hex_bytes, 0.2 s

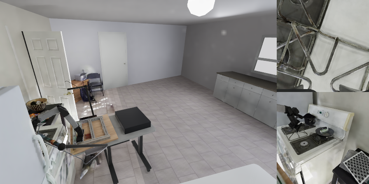R -1016 986 1051, -25 90 -35, -54 17 83, 73. Camera 1047, 0 38 93, 100 0 0

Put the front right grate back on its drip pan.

81F8048038028277F9023
